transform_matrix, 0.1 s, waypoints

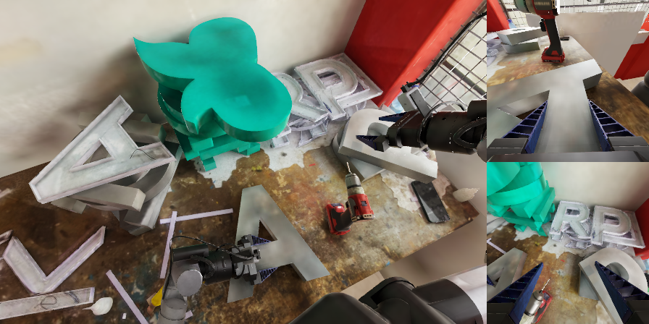R 362 -498 307, 77 8 -64, 10 -100 0, 103. L 245 -98 42, -32 -88 -35, -94 35 -2, 78. Camera 225 23 840, 40 -25 -88, -54 -84 0
right matrix: 0.634 0.098 0.767 0.362 0.062 -0.995 0.075 -0.498 0.771 0.000 -0.637 0.307; gripper: 0.103
left matrix: -0.142 -0.937 -0.320 0.245 -0.320 0.350 -0.880 -0.098 0.937 -0.023 -0.350 0.042; gripper: 0.078

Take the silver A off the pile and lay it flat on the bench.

right matrix: 0.637 0.099 0.765 0.362 0.060 -0.995 0.079 -0.499 0.769 -0.005 -0.639 0.308
left matrix: -0.133 -0.937 -0.324 0.245 -0.315 0.350 -0.882 -0.099 0.940 -0.015 -0.341 0.040; gripper: 0.044
